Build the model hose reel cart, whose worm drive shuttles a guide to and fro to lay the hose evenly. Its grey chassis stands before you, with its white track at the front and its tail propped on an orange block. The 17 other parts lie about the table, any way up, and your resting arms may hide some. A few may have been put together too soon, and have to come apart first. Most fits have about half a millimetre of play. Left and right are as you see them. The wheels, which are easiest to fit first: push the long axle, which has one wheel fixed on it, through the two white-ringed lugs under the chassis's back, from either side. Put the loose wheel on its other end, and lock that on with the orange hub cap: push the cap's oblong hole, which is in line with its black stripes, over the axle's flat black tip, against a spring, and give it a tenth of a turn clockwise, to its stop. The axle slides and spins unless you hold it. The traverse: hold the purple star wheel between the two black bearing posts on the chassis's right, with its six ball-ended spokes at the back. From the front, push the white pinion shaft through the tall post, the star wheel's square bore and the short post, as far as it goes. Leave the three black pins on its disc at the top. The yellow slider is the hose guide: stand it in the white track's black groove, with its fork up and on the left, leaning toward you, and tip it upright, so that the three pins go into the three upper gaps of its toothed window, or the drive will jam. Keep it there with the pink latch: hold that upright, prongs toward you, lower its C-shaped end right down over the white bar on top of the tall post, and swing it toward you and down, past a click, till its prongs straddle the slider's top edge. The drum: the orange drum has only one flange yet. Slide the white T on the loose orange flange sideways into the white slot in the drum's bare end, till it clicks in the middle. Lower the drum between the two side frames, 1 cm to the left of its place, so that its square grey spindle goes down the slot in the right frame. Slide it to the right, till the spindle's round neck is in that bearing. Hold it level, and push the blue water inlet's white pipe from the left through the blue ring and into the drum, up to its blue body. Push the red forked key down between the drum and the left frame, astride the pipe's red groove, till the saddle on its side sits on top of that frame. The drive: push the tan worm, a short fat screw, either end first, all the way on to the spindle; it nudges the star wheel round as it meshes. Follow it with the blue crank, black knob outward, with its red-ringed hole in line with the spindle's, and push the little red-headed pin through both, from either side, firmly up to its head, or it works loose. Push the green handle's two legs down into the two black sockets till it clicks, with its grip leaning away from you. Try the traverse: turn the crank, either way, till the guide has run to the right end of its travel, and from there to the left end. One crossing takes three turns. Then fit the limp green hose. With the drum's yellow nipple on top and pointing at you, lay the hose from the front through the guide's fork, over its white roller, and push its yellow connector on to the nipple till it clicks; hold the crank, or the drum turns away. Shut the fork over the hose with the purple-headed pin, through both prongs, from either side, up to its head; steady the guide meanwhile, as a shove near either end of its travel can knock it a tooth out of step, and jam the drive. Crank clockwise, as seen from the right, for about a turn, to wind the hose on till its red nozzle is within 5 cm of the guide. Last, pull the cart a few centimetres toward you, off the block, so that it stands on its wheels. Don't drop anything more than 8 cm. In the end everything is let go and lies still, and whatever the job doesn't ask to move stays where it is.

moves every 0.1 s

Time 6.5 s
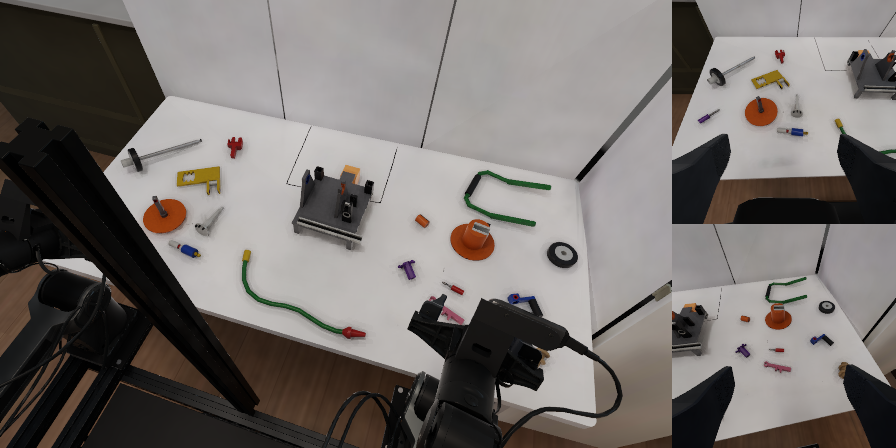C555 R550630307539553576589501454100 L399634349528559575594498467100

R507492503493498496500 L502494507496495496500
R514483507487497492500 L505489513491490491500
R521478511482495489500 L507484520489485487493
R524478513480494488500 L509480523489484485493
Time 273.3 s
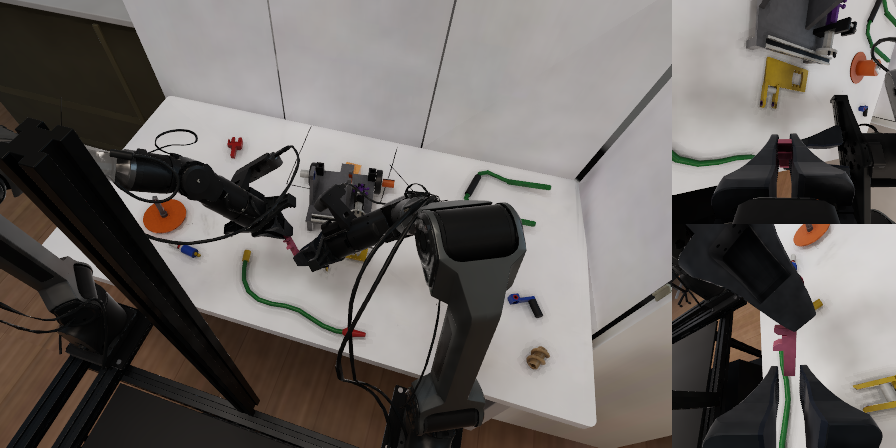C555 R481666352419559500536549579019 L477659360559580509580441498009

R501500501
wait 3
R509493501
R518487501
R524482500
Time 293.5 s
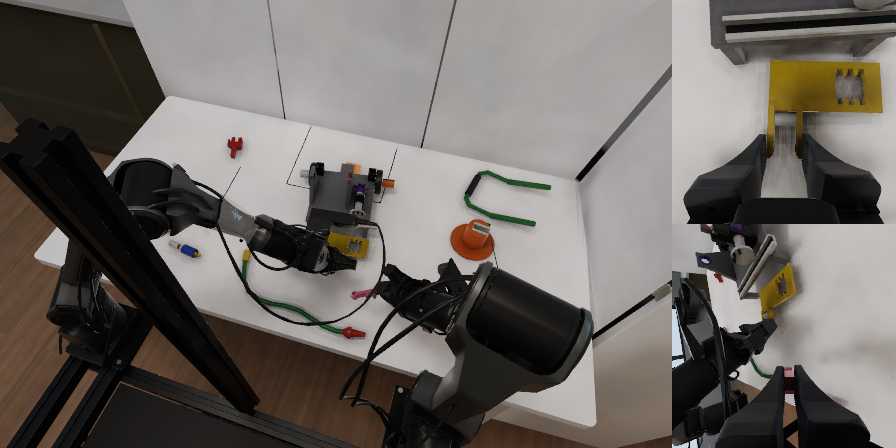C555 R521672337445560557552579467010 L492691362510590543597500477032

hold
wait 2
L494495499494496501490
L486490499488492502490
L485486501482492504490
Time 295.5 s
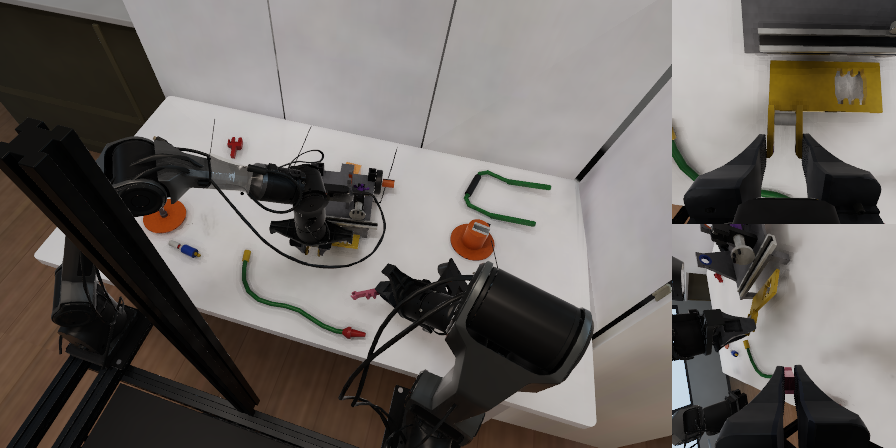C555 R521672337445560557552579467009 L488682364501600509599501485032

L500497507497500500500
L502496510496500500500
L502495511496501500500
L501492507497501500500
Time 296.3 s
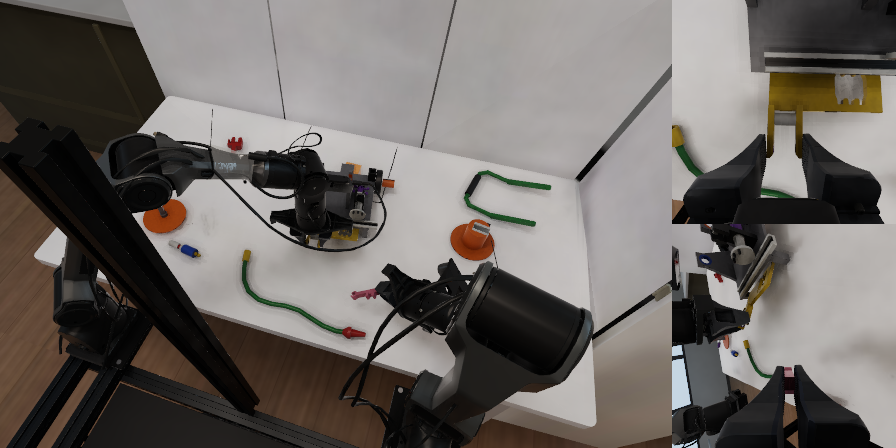C555 R521672337445560557552579467009 L488680367500600505599501486032

L503485501505502497500
L503483504507502497500
L503484505508502498500
L503484508509501498500
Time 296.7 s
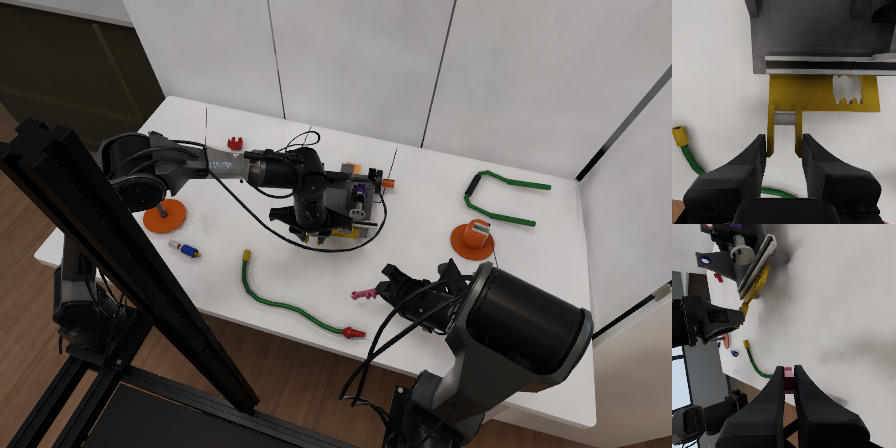C555 R521672337445560557552579467009 L488677368501600509599500485032

L504483510509501497500
L504483511510501497500
L504483512510501497500
L505484512509501497500
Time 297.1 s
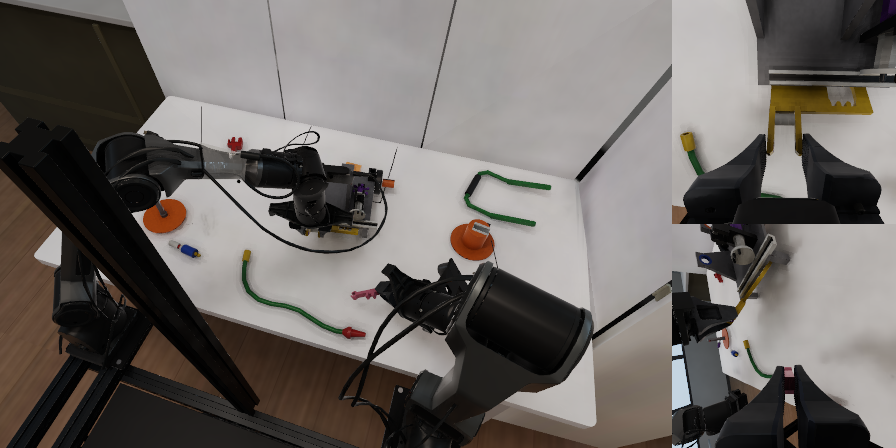C555 R521672337445560557552579467009 L488675371501599516599501485032

L505486511508502497500
L504488508506502497500
L504489507505501497500
L504490505504501497500
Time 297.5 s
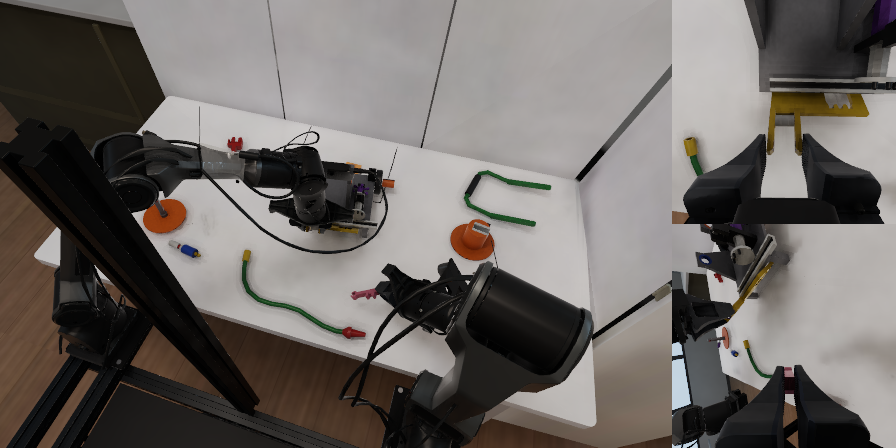C555 R521672337445560557552579467009 L488674372502598520599501485032

L504492504503501498500
L504492504503502498500
L504492504503502498500
L503492504503502498500
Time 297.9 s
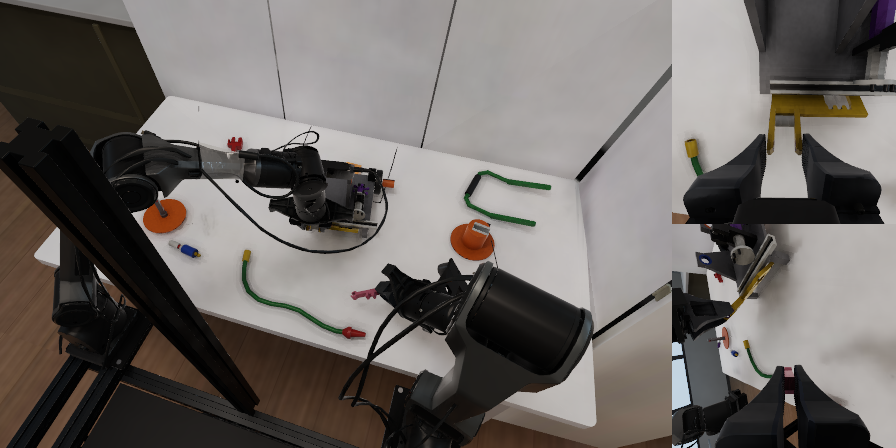C555 R521672337445560557552579467009 L488673373502598521599501485032

L503494502502501498500
L503497500
L502499499
hold
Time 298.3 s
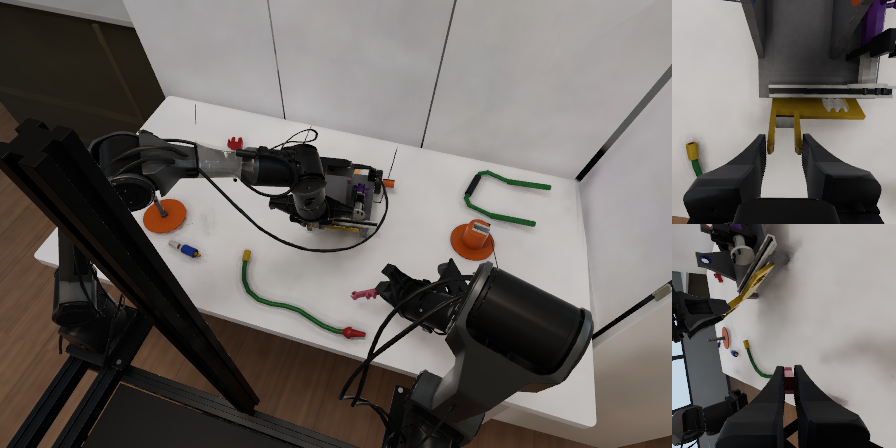C555 R521672337445560557552579467009 L489672374504597523599500484032

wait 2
L501500502
L500499505499499500500
L501498507501499500500
L501497510502498500500
L499498511503498500500
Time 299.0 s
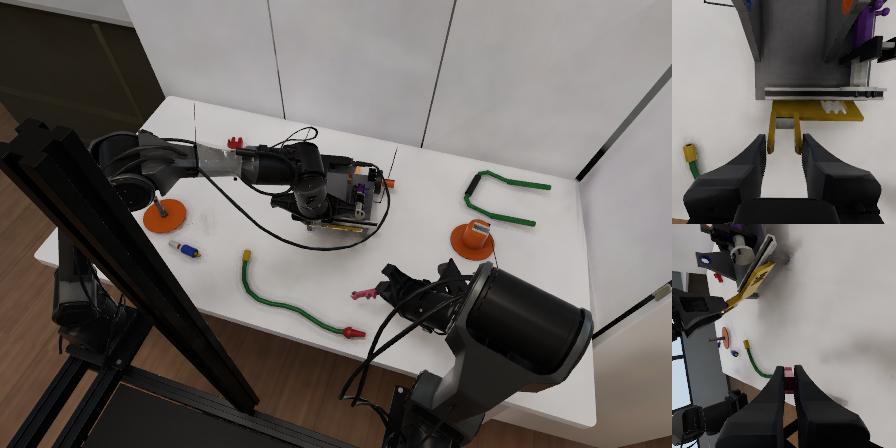C555 R521672337445560557552579467009 L490670374505597524599499484032

L498499513504499501500
L498500514505499501500
L499500516505499500500
L499501516505498500500
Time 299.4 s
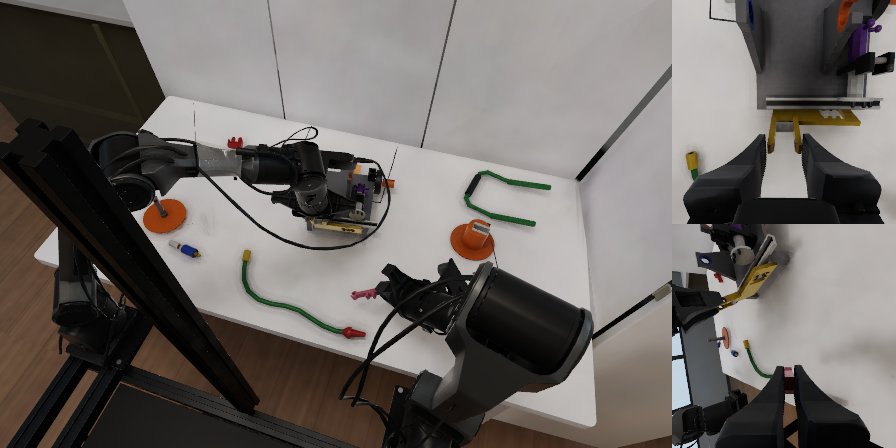C555 R521672337445560557552579467009 L490669377506596528599499484032

L499502515505498500500
L500502515505499500500
L500503515505499500500
L499504514505499500500
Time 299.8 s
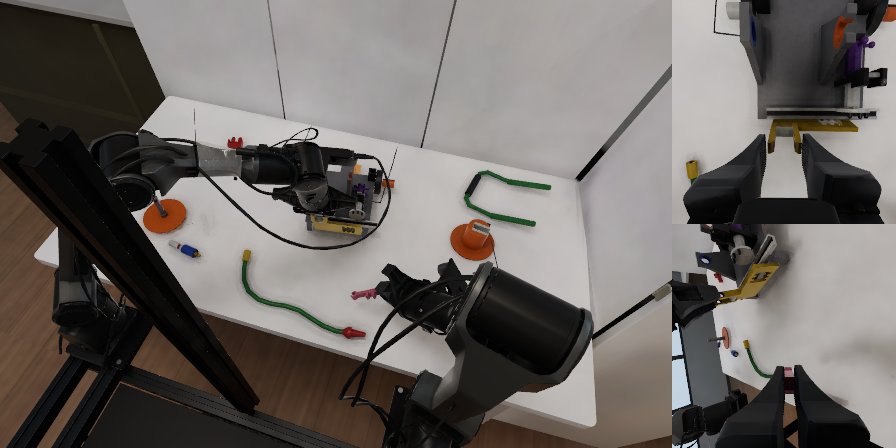C555 R521672337445560557552579467009 L491668380506594533599499484032

L499505514504499500500
L499506513504499500500
L498507511503499501500
L497508510
